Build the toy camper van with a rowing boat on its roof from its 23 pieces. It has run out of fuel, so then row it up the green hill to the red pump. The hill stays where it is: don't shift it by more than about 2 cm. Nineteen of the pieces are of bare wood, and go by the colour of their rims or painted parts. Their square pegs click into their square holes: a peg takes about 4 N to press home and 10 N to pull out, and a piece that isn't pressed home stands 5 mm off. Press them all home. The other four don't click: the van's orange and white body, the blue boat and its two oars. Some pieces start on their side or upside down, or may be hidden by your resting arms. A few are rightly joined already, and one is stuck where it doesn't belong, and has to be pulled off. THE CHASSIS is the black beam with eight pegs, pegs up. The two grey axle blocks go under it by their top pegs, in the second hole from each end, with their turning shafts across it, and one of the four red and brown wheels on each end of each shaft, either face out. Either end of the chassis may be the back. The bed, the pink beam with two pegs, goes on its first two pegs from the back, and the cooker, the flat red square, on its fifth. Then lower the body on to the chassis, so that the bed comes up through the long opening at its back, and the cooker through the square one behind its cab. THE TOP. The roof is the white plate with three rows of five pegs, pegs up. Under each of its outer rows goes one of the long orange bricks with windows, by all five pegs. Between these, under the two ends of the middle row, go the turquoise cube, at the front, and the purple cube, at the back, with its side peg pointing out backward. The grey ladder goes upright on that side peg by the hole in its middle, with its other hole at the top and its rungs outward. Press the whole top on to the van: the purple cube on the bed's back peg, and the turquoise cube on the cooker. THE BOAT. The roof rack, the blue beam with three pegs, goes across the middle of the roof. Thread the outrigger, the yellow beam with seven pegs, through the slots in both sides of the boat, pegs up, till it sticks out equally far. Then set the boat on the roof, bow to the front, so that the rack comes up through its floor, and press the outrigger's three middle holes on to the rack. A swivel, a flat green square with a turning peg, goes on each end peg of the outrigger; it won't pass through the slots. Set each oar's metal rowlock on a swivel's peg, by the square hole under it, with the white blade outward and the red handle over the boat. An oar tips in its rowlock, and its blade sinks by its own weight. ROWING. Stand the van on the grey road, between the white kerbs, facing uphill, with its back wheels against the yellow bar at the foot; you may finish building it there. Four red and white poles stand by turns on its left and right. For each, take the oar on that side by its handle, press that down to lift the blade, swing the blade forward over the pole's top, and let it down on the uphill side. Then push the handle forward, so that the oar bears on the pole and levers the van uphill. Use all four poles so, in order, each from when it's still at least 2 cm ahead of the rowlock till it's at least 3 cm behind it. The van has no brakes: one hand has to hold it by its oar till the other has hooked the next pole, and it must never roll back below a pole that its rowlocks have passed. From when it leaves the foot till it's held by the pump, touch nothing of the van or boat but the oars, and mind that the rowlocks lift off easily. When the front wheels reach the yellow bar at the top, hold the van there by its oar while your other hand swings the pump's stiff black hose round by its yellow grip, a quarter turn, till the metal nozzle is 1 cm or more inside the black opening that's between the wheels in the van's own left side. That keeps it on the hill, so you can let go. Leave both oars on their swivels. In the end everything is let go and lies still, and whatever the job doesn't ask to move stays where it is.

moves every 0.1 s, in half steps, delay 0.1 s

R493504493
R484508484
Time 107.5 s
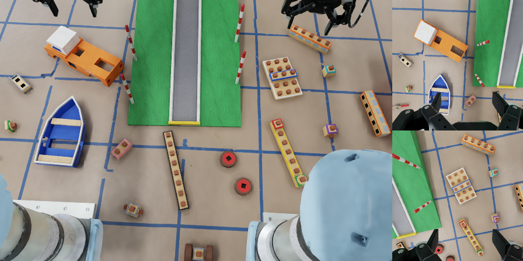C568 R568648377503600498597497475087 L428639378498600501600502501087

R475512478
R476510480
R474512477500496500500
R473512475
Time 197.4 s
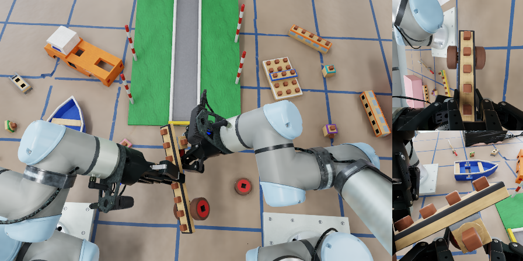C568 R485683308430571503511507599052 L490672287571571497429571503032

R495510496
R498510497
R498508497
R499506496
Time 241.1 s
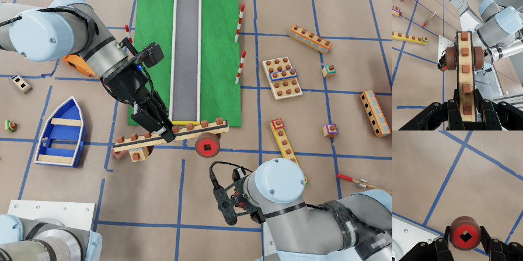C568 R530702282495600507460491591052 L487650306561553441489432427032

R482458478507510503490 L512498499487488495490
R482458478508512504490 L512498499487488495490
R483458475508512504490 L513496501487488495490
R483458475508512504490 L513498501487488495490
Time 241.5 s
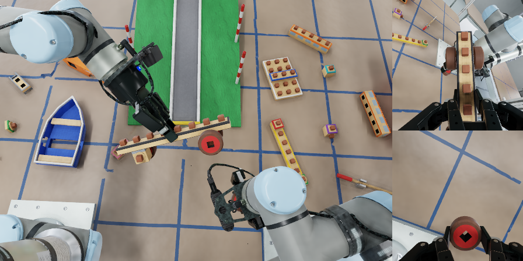C568 R528697279494599510464489593052 L489650306565549442491429430032

R487466482505508504490 L508498502491492497490
R486466483505508504490 L510498500491492497490
R484464484505508504490 L510498500489492495490
R481462484507510503490 L510498500489490495490
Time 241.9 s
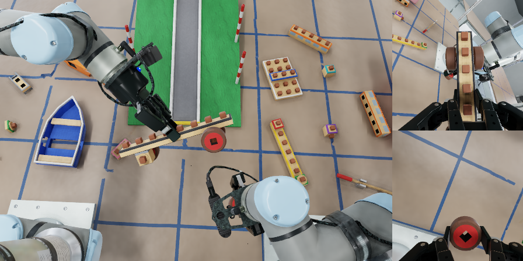C568 R526693276493599513468486594052 L490649306568545443492426433032

R479458483507510503490 L512500499488488494490
R479458483508512504490 L512500499488488494490
R477456482508512504490 L512500499488488494490
R477456482508512504490 L513498501488488494490
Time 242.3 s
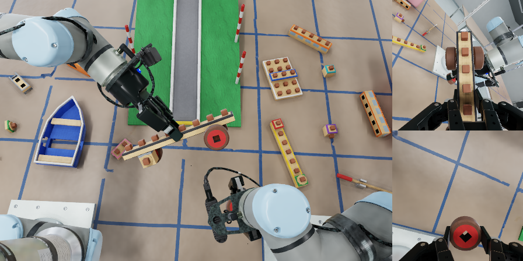C568 R524689274492598515472483595052 L491649306572541444493423436032

R477456482508512504490 L513498501488488494490
R483466485507510503490 L510498500491492494490
R484466487507510503490 L509498499492492496490
R482466488507510503490 L509498499492492496490
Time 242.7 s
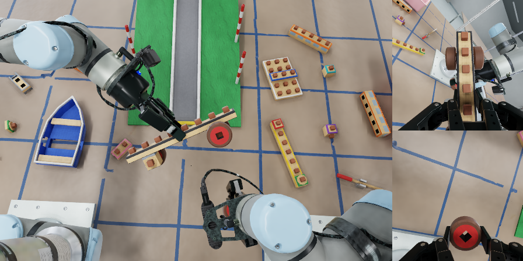C568 R522684272492598519477480595052 L493649306575536445494421439032

R478462489507510503490 L509500499492492496490
R475458488507512503490 L509500499492492496490
R475456488507512503490 L510500500491492494490
R473456489509512503490 L510500500491492494490
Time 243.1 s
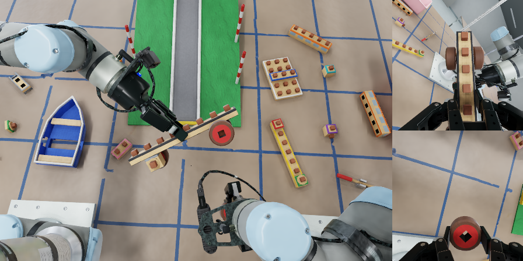C568 R519680270492597522482477596052 L494649306578533446494419442032

R473456489509512503490 L510500500491492494490
R472456488509512503490 L510500500491490494490
R479466490507510503490 L507500500492492496490
R478466493507510503490 L507502500493494497490
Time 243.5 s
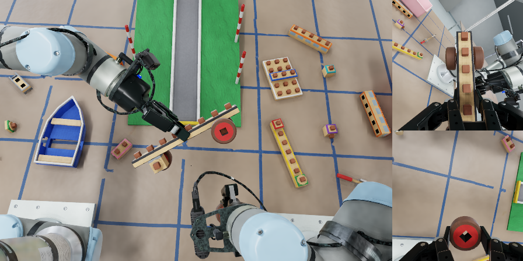C568 R516676269492596525487474596052 L495649306580529448494417444032

R477464494507510503490 L506502498496496498490
R475462495507510503490 L506502498
R472458495508512502490 L506504498496496498490
R471458496508512502490 L506504498
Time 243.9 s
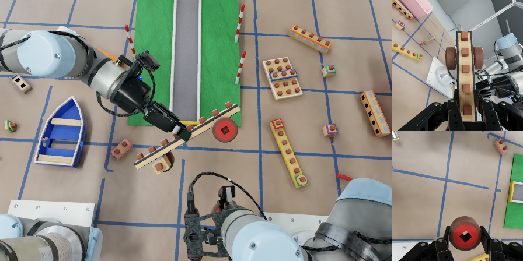C568 R514672268492596528491471595052 L496649306582527449494416446032

R471458496508512502490 L506504498
R471456496509512503490 L506504498
R471456496509512503490 L506504498496498498490
R476466497507510503490 L506504498
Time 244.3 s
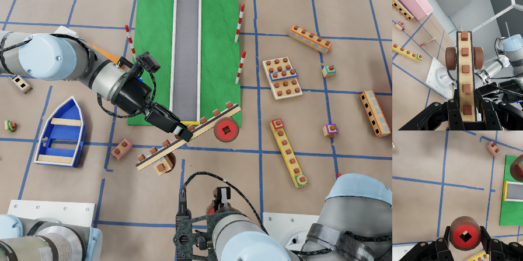C568 R510667268493595532496468595052 L497649306582526450495416447032

R476466500507510503490 L504502499
R475466503506510501490
R473464504508510502490
R471462503508512502490
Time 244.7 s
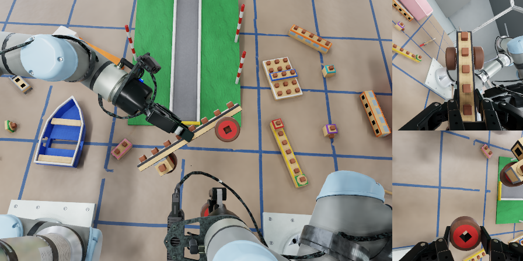C568 R508663267494594535500465594052 L497650306583525450494415447032

R469460504508512502490
R467460506508512502490
R467458506508512502490
R467458506508512502490
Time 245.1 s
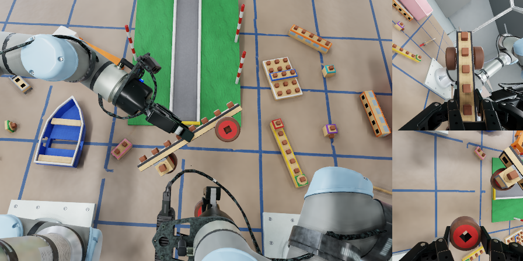C568 R504659268495592538505462592052 L497650305583525450494415448032

R473468504506510501490
R473468507506510501490
R472470509506510501490
R470468513507510500490
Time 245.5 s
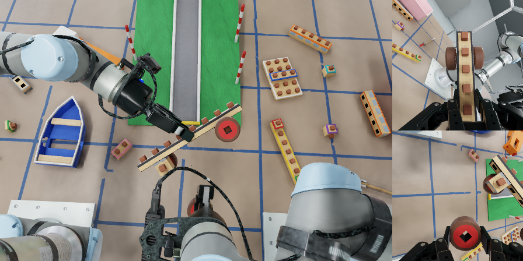C568 R501655268497591541509460591052 L497650305583525450494415448032

R469466514508510502490
R468464517508510502490
R467464518508510502490
R467464518508512502490
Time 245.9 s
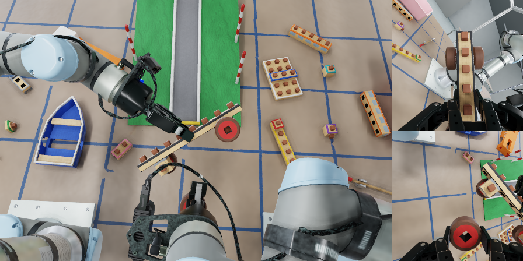C568 R497651270498590544513457589052 L497650305583525450494415448032

R465464517508512502490
R473472514507510500490
R474474515506508501490
R475478517506508501490
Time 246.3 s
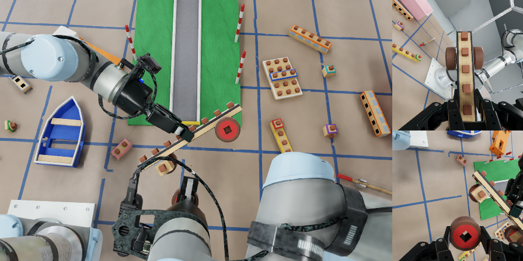C568 R493647272500589547517454587052 L497650305583525450494415448032

R477480519506508501490
R477482519504508499490
R478482520504506499490
R479484519504506499490
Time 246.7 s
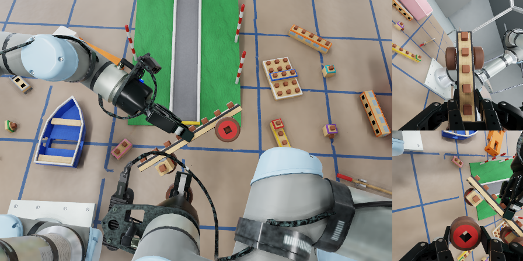C568 R491645274502588548520452586052 L497650305583525450494415448032

R481484518504506499490
R483486517504506499490
R485486513504506499490
R486488512503504501490
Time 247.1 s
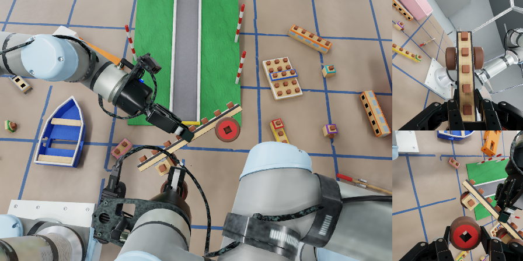C568 R488644276503587550522451584052 L497650305583525450494415448032

R488490511503504501490
R490490510
R490494510
R492496510
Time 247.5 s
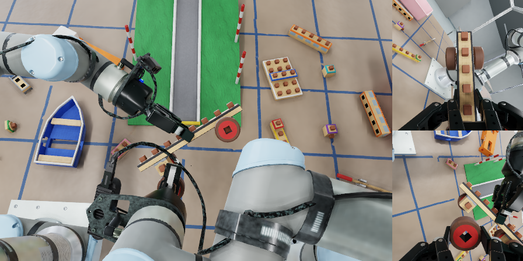C568 R487643278504586551523450583052 L497650305583525450494415448032

R492498510
R494498512503502501490
R494498509
R494498509
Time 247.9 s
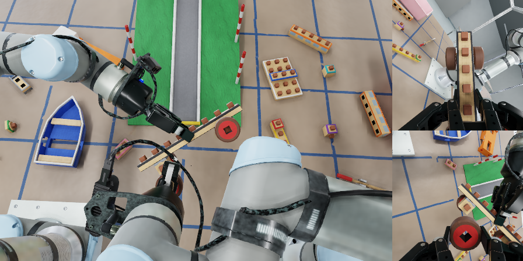C568 R486643279504586551523450583052 L497650305583525450494415448032

R494498509
R494498509
R495498511
R495498511
